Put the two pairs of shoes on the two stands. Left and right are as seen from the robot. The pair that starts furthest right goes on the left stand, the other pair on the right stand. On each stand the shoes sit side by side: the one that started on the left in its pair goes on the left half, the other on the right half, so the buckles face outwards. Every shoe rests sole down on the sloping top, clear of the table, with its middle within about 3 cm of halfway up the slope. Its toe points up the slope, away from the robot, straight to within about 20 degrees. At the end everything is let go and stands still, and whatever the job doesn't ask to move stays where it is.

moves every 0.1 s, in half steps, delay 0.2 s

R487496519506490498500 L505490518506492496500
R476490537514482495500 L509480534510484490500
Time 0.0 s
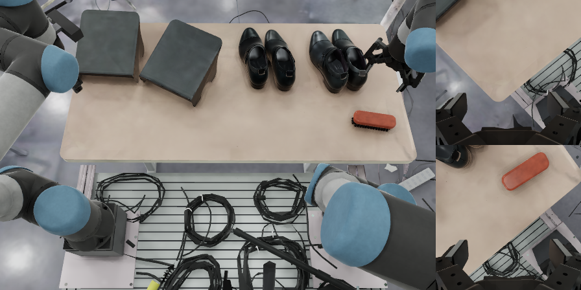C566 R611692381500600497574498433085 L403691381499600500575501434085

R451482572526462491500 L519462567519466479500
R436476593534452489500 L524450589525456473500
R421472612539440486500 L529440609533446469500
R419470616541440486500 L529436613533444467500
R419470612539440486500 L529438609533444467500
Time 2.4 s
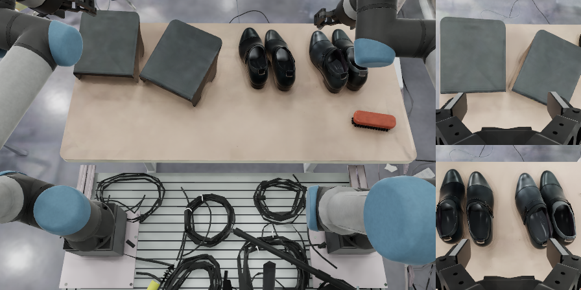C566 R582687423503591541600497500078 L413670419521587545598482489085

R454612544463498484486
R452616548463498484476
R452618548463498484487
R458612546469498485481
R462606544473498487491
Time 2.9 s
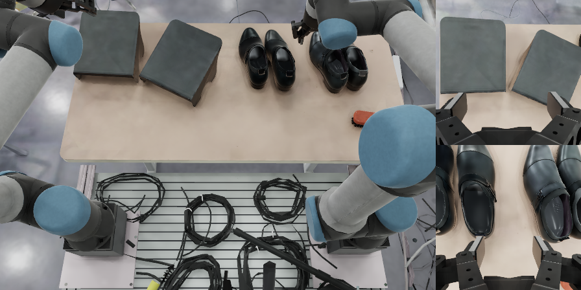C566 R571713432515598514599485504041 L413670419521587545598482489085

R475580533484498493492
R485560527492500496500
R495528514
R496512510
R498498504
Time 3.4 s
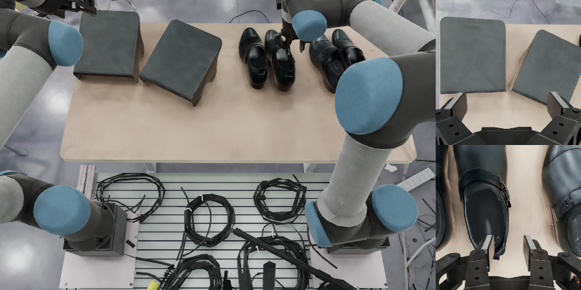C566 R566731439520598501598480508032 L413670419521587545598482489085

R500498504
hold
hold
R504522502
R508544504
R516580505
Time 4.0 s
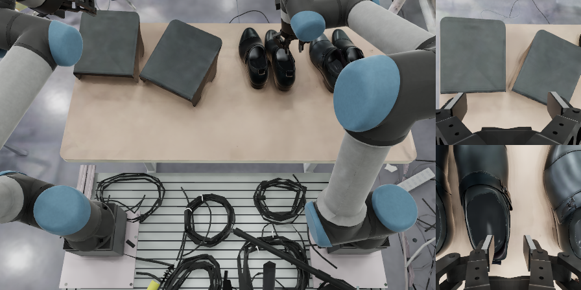C566 R566731439520598502598480507032 L413670419521587545598482489085

R520598505
R520594501
R516572497
R512542497
R508526498
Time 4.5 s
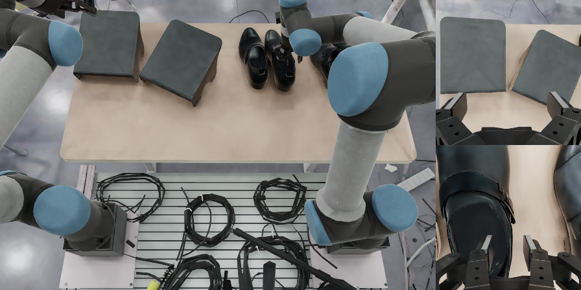C566 R569749441520598502598480507032 L413670419521587545598482489085

R504514498498500500468
R504510496498500500468
R504506496498500500470
R504504498500500500486
R502504498500500500494
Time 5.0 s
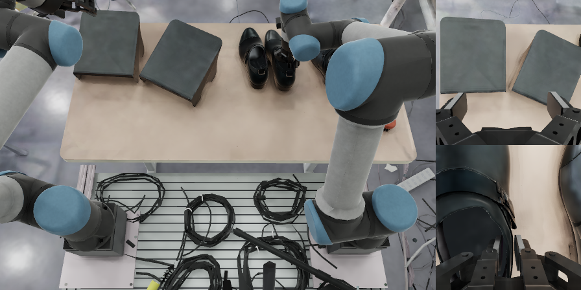C566 R570752441520598502598480507006 L413670419521587545598482489085

R502502498500500500494
R502502496500500500494
R502502496
R502502496
hold
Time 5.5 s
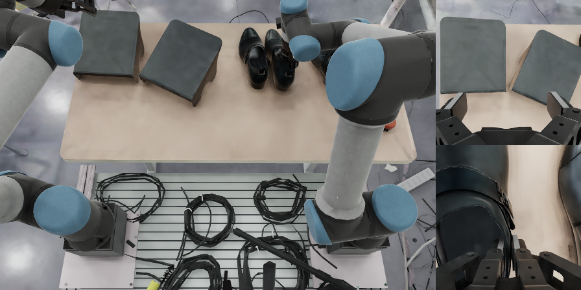C566 R570752441520598502598480507006 L413670419521587545598482489085

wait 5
R502478498
R502454498
R502408498
R500378498500502500494
R478358495504510500494
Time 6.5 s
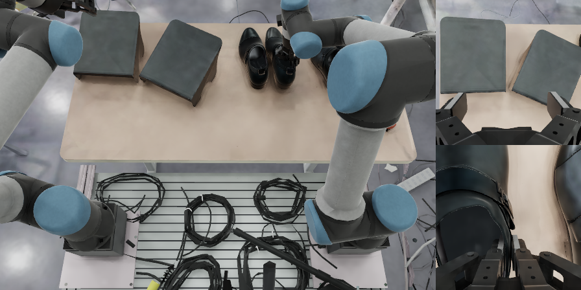C566 R570746440520598501598480507006 L413670419521587545598482489085

R458360490506514500494
R411392480512524497494
R383422475514530497494
R357462470516536497494
R356478468514534499494
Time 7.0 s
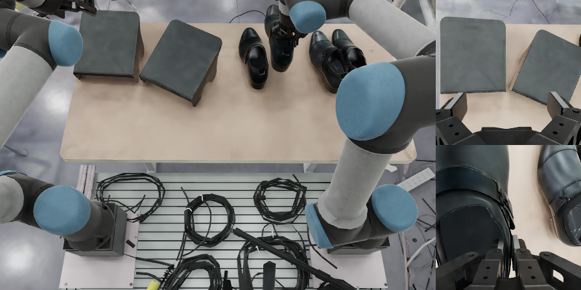C566 R557720437522597504597478493006 L413670419521587545598482489085

R352498466514534497494
R352502466514534497494
R352508468514536497494
R354508466514534497494
R354510466514534497494
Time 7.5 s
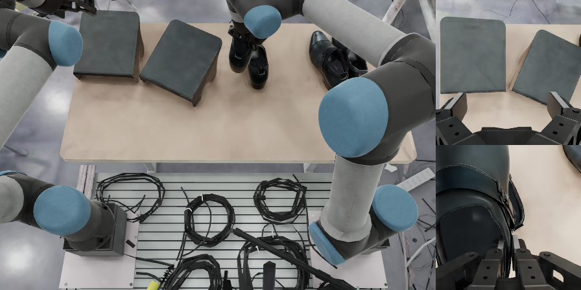C566 R523718430525596508591479464006 L413670419521587545598482489085

R352512466512532497494
R360522468510526500494
R366530468508518500494
R401532474504510500494
R427526481
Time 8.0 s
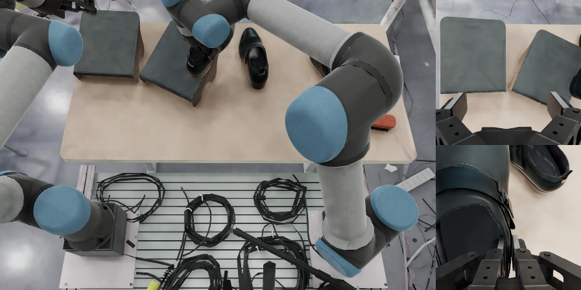C566 R491722423529595511580482443006 L413670419521587545598482489085

R468514491
R486504495
hold
hold
R500512498
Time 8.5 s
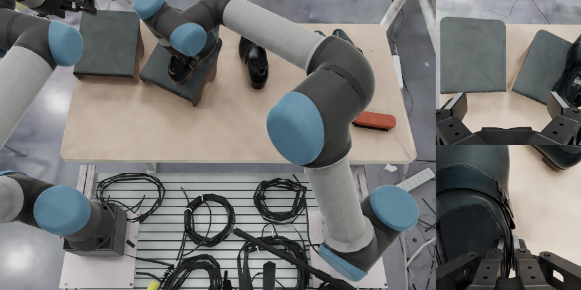C566 R482726420529595511579483441006 L413670419521587545598482489085

R500524498
R500532496
R500532496
R498526496
R498522496
R500514496
R500512496
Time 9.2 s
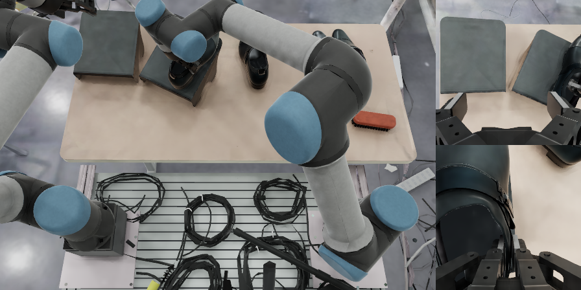C566 R481732420529595511579483441006 L413670419521587545598482489085

R500510498500500500526
R500508498500500500526
R502506498500500500525
R502504498500500498513
R502504498
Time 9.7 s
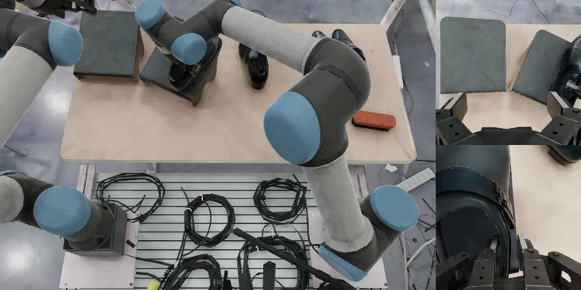C566 R481733420529595511579483441031 L413670419521587545598482489085

hold
hold
hold
hold
R494478498
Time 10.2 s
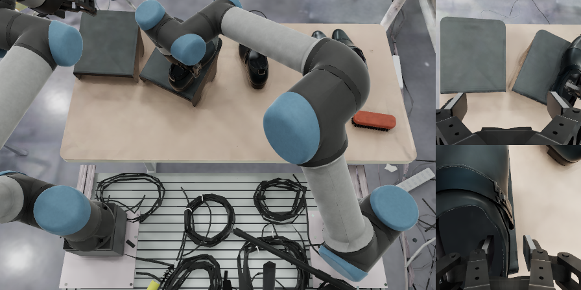C566 R481733419529595511579482441032 L413670419521587545598482489085

R486456495
R484412493500496502500
R486384491498492506500
R542398500496480510500 L520510505498498500500
R597430510495470514500 L542522508494496502500
R643474520493466516500 L583544514488494507491
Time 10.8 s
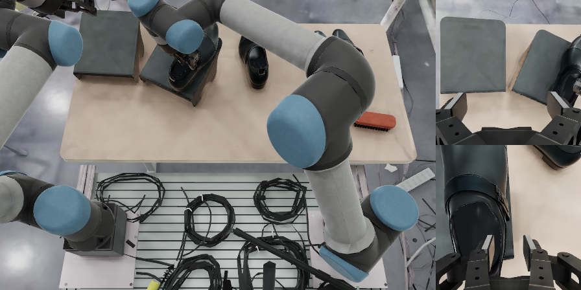C566 R480716418526596511582483446032 L414670419521587545598482490085

R645488524493466516500 L607556517484492509491
R647506524493468516500 L627564522482490511486
R647508524493468516500 L631564524482488511494
R647512524493468516500 L633566526482488511488
R647514524493468514500 L633566526482490511493
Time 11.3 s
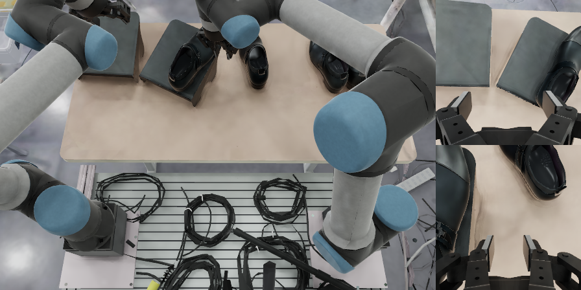C566 R513715423511599510595492470032 L438683423512593535599488498070

R647514522495468514500 L633566526482490511487
R647514522495470514500 L635566524482490511494
R647512524495468514500 L635566524482488509488
R647514524493468514500 L633566526482490509494
R647514524493468514500 L633566526482490511488
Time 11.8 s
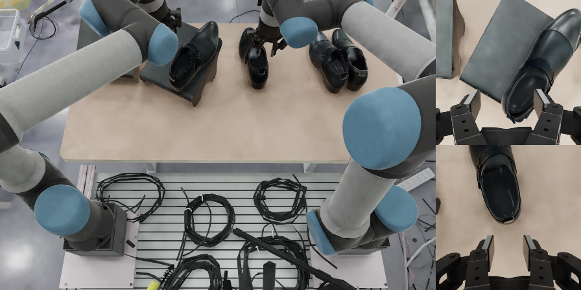C566 R546719428498600506600502495032 L468699428502598522600496507057

R647516522493470514500 L635566524480490511493
R647520522495472514500 L639566522480488509488
R645524520495474512500 L639566522480490507494
R639532518496480510500 L639566522482490507490
R633538516496486506500 L639566524484492509495
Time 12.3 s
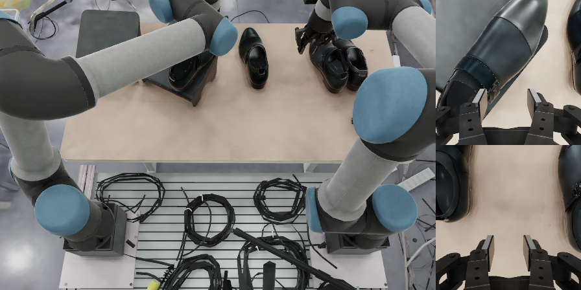C566 R580723433486599499597514518032 L499714434493599507599506515039

R601536514498494504500 L635562522488492507493
R572528509 L631560522490496504500
R534514505 L603544516494496500500
R516506501 L579532513
L538514502
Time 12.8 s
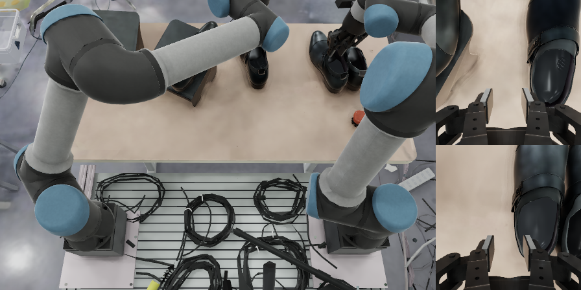C566 R601730436484599496596517523032 L528728439488599498597513518032

L518506501
hold
hold
hold
hold
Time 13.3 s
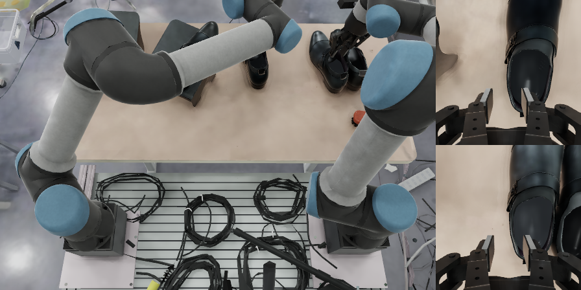C566 R601730436484599496596517523032 L532730440488599498597512519032

hold
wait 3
R498524500 L496524502
R494546500 L494546504
R488580501 L490582504
R484596499 L488600503
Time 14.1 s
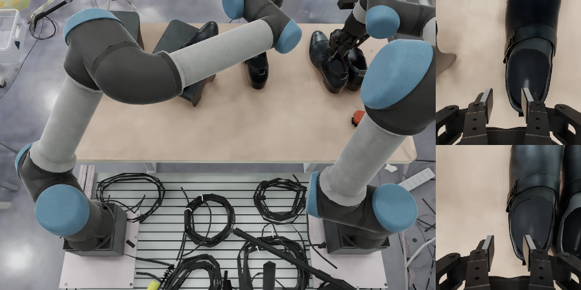C566 R601734436484599496596517523032 L532734440488599498597512519032

R484590497 L486594501
R486570497 L488574501
R492540498 L492544500
R494524498 L494528500
R496508498500498500468 L496514500500502502468
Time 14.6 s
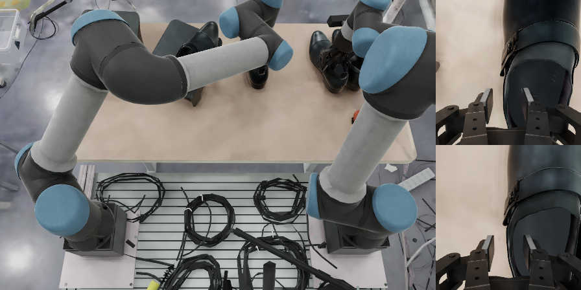C566 R599751436484599496596517523032 L530751440488599498597512519032

R496506498500498500468 L496510500500502502468
R498504500500498500471 L496508500500502500469
R498502500500500500486 L496504500500500500484
R498500500500500500493 L496504500500500500495
R498500500500500500493 L496500500500500502494
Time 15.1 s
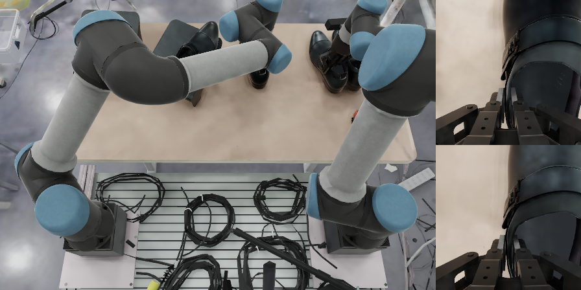C566 R598752435484599496596517524007 L530752440488599497598512519006

R498500500500500500493 L496502500500500500494
hold
hold
hold
hold
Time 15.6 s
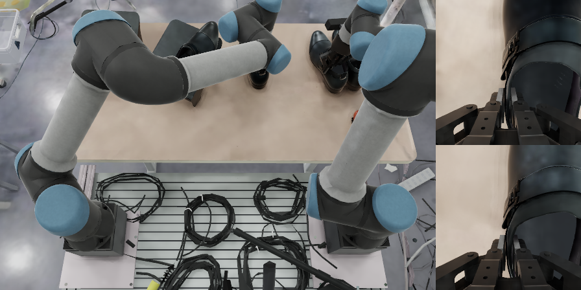C566 R598752435484599496596517524007 L530753440489599497598512519006

R496496500 L492478502
R494492500 L488456503
R490484498 L476412501502502502494
R486478501 L472380501
R478470501 L466352503504504500494
R474464503 L464346506
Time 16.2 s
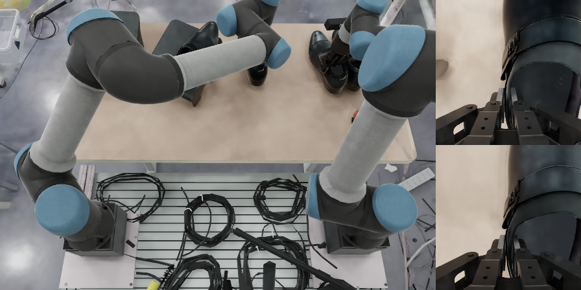C566 R597751435483599495596517524007 L527741439487599497597513518006

R460454502 L448350506504506498494
R450446502502502500493 L434354507506510498494
R436450501502504500493 L408372506510516498494
R430456501502506500493 L392386507512520497494
R418468502500506500493 L372412508514524497494
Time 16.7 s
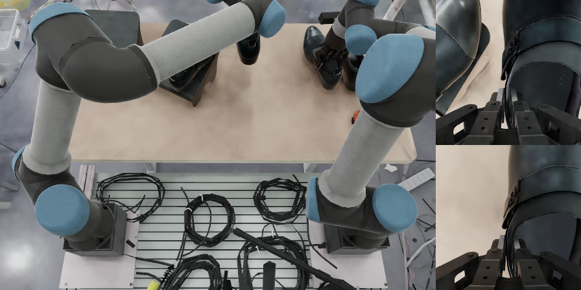C566 R588743434483599496596517523007 L515710440488599500599511512006

R410472500500506500493 L364426510514528497494
R404482500502508500493 L356446508516530497494
R404488498502508500493 L352456510516532497494
R402494500502510500493 L350470509518532497494
R400494498500508500493 L348478509518532497494
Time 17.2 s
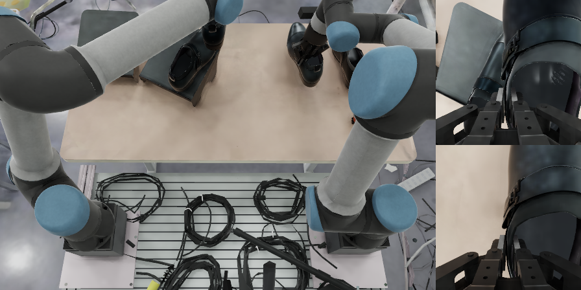C566 R568739434483599497597517518007 L484696441492599512599509492006

R396498499502510500493 L350500505518530497494
R394500499502508500493 L352516504516530497494
R394506501502508500493 L382560497512524497494
R394510501500508500493 L412592494510520498494
R406516500500506500493 L455620488506510498494
